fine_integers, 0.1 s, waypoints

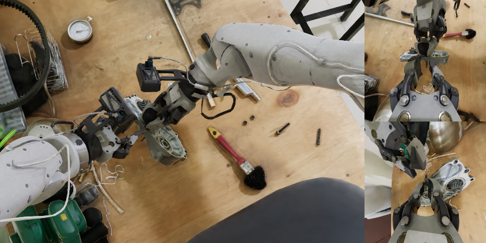R 436 -11 109, -15 88 -45, 83 -14 -54, 10. L 435 23 137, 14 -77 -63, -98 -19 2, 16. Camera 194 28 1017, 23 -11 -97, -44 -90 0
43634,-1131,10926,-17762,-10721,-4665,955,43484,2271,13737,18703,-15340,8766,1640

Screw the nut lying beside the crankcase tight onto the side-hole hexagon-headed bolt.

44084,-1220,11096,-17907,-10816,-4792,0,43723,2458,14364,18719,-15399,8837,1538
